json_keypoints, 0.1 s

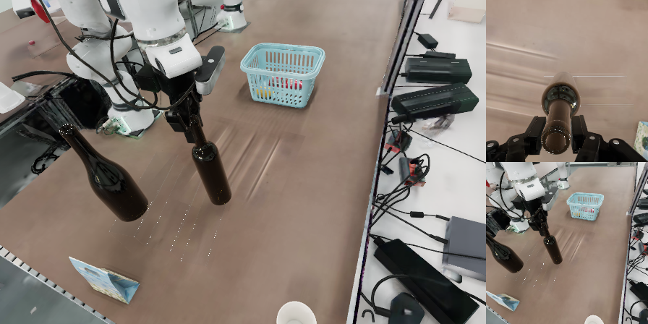R 547 -251 328, 0 1 -100, 21 -98 -1, 29. Camera 888 -614 742, -34 56 -75, 91 41 -11
{"arm": {"points": [546.3, -251.9, 448.0, 541.4, -227.2, 328.2, 551.6, -275.0, 327.9]}}

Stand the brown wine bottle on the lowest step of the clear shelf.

{"arm": {"points": [551.5, -255.7, 435.1, 545.1, -220.6, 315.3, 558.4, -289.5, 315.0]}}
